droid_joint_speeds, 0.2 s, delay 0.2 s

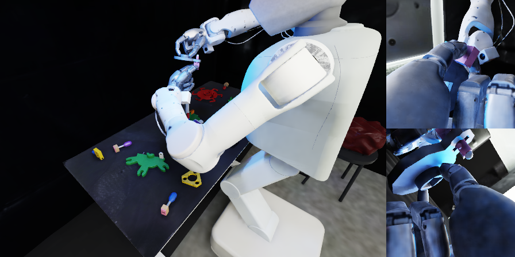R joints 122 -32 -33 86 -35 3 24, 469 55 395, -33 75 -58, -88 -46 -9, 32, tips -48 -74 201, -47 -118 202, -26 -75 100, -5 -78 93, 13 -85 83. L joints 45 -42 40 87 -20 40 4, 416 41 353, -48 -74 47, 68 -65 -34, 9, tips -39 87 191, -40 104 193, -25 77 99, -4 79 94, 15 84 84. Camera -80 660 622, 51 -60 -62, -77 -64 0

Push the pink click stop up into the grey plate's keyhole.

[-0.17, 0.11, 0.16, -0.27, -0.20, 0.19, 0.26, 1.00, 0.000, 0.000, 0.000, 0.000, 0.000, 0.000, 0.000, 0.000, 0.000, 0.000, 0.000, 0.000, 0.000, 0.000, 0.000, 0.30, 0.02, -0.33, -0.23, 0.23, 0.27, -0.01, 1.00, 0.000, 0.000, 0.000, 0.000, 0.000, 0.000, 0.000, 0.000, 0.000, 0.000, 0.000, 0.000, 0.000, 0.000, 0.000]
